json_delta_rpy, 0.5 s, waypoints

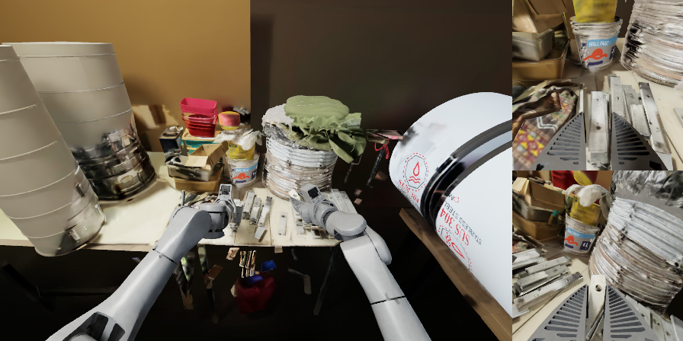R 691 -133 141, 88 23 -40, 39 -85 35, 28. L 694 120 72, 78 -5 -62, -7 -100 0, 45. Base. Camera 52 27 670, 84 0 -54, 1 -100 1

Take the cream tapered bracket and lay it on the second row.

{"right": {"position": {"x": 45.6, "y": -64.6, "z": -20.0}, "rotation": {"roll": 11.1, "pitch": 17.3, "yaw": -26.3}, "grip": 0.00}, "left": {"position": {"x": -1.0, "y": 0.3, "z": -0.8}, "rotation": {"roll": -0.1, "pitch": -0.5, "yaw": 0.0}, "grip": 0.39}, "base": {"forward": -0.9, "left": 0.4, "turn_left": 0.0}}
